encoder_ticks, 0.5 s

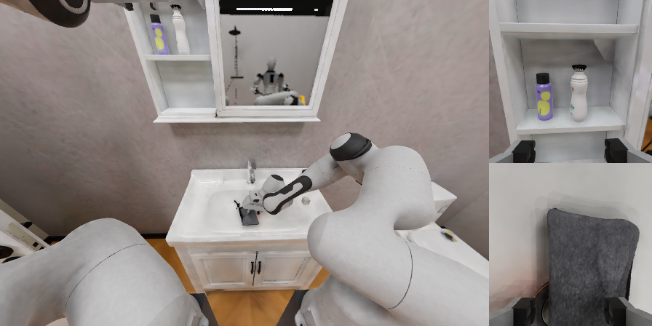R joints -36 75 37 -114 -58 163 -107, 487 -52 -138, -6 41 -91, -16 90 41, 54. L joints -35 -48 31 -127 42 157 25, 461 281 745, 96 -5 -26, -5 -100 1, 55. Camera -98 25 612, 83 -3 -55, -3 -100 0
1636,2899,2465,755,1388,3907,826,54,1649,1498,2396,608,2525,3832,2331,55

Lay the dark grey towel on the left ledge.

1656,2919,2457,777,1389,3919,839,54,1649,1498,2396,608,2525,3832,2331,56
